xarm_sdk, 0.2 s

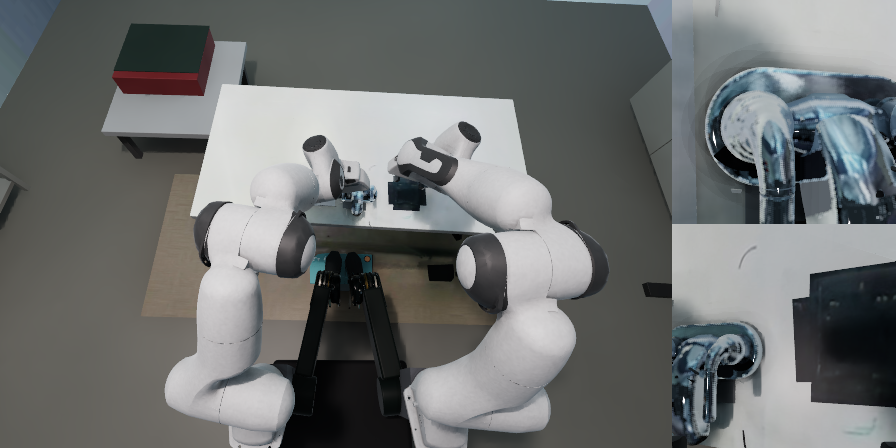R 602 -180 160, 5 33 -94, -8 -94 -33, 76. L 605 23 64, -3 -31 -95, -2 -95 31, 12. Camera 20 53 1127, 41 -1 -91, 2 -100 2
right.set_servo_cartesian([602.1, -180.5, 160.1, -160.8, -1.0, -5.1])
right.set_gripper_position(829)
left.set_servo_cartesian([604.5, 23.2, 63.8, 161.6, 1.4, -1.6])
left.set_gripper_position(129)

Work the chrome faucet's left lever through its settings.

right.set_servo_cartesian([591.2, -184.6, 165.3, -162.3, 0.0, -4.5])
right.set_gripper_position(850)
left.set_servo_cartesian([603.8, 19.0, 66.7, 161.7, -0.1, 1.3])
left.set_gripper_position(347)
